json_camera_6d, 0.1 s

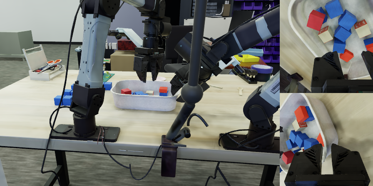R 132 13 786, -25 44 86, 61 76 -21, 17. L 30 -59 845, -7 96 27, 64 -16 75, 48. Camera 349, 0 -93 -36
{"right": {"position": [0.132, 0.013, 0.786], "rotation": [0.753, -0.472, 0.459, 0.609, 0.764, -0.213], "gripper": 0.017}, "left": {"position": [0.030, -0.059, 0.845], "rotation": [-0.761, -0.227, 0.607, 0.644, -0.161, 0.748], "gripper": 0.048}}

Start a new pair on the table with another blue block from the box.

{"right": {"position": [0.132, 0.013, 0.786], "rotation": [0.752, -0.471, 0.461, 0.609, 0.764, -0.212], "gripper": 0.016}, "left": {"position": [0.046, -0.054, 0.821], "rotation": [-0.719, -0.248, 0.650, 0.693, -0.190, 0.695], "gripper": 0.047}}
